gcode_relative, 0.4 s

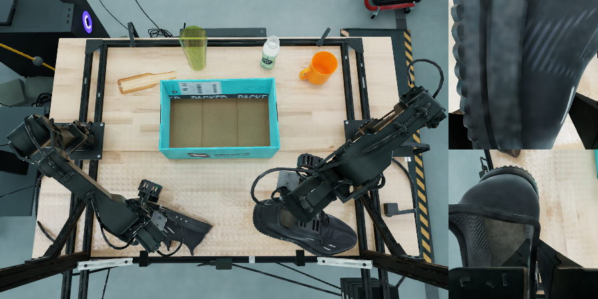R -213 -169 270, -22 21 -95, 93 -23 -27, 6. L -221 239 52, 9 3 -100, -92 38 -7, 61. Camera -244 -4 981, 22 0 -98, -1 -100 0

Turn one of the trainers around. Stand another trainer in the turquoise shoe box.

T1 G91 G1 X0.7 Y0.4 Z2.6 A-9.1 B5.6 C-32.1 S0.0
T2 G91 G1 X0.0 Y0.0 Z0.0 A0.0 B0.0 C0.0 S20.3
